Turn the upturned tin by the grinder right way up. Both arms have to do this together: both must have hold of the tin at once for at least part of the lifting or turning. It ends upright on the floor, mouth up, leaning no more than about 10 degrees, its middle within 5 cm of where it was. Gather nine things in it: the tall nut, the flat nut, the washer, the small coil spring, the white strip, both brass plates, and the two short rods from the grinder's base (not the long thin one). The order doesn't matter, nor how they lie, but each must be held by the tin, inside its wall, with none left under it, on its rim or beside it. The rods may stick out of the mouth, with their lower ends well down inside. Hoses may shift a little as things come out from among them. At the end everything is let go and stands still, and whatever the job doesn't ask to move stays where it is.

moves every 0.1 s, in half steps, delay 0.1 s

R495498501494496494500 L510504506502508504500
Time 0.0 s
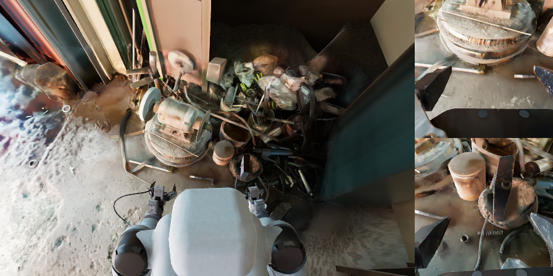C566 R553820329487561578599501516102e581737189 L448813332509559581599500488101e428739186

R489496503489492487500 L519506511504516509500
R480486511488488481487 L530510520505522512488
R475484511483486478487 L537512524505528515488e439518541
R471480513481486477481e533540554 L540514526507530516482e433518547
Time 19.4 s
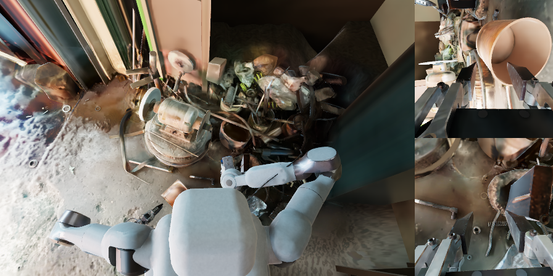C566 R533815346507591541598486515044e609708319 L442841305569525568482597483041e375732268

L496502500
L497502498
hold
hold
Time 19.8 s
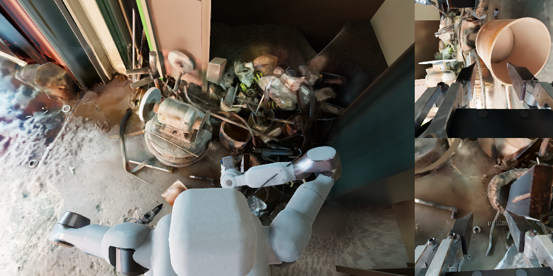C566 R533815345507591541598486515044e609708319 L442841304569525568482597483041e375733268

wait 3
L507502511
L513506521500496500500
L527506534
L536508537501496498500
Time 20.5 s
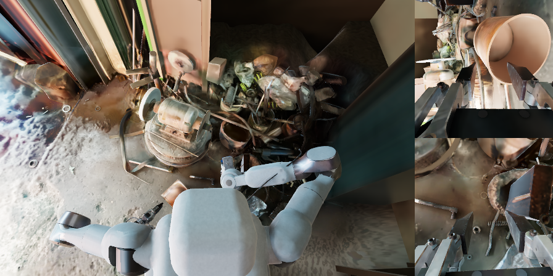C566 R533815346507591541598486515044e608707320 L444843307567526569481596482041e376734268

Re494482510 L536508542e510516499
Re493478512 L536508537e511516497
R501498503 L530506529
L526506522
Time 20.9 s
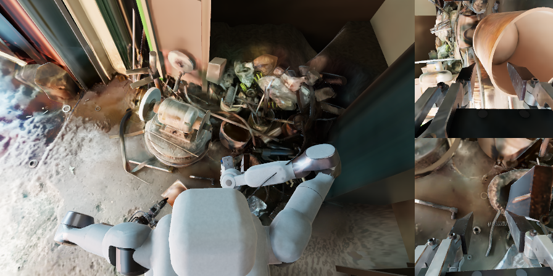C566 R533815346507591541598486515044e608706321 L450845314566526570482597482041e378736269

L514502515501500498460
L507498508501500498460
L502500504500500500469
L500506500497500501488
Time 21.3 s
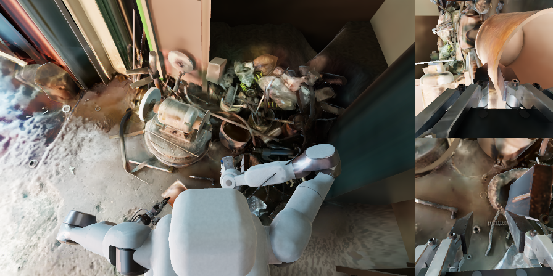C566 R533815345507591541598486515044e608706321 L452844316567524571483597483012e379737269

L498508499497498501489
L498508499499498502489
L502490501491498499490
L504472505485496498490
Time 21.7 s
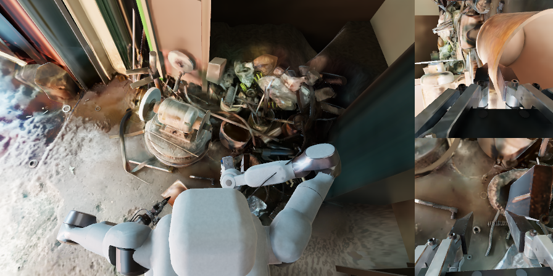C566 R533815346507591541598486515044e607705321 L452844317566524571483597482011e378736269

Re494482510 L508450507479494492490
Re493480512 L517436507477492489490
L524442514475488488493
L529450514471486486496
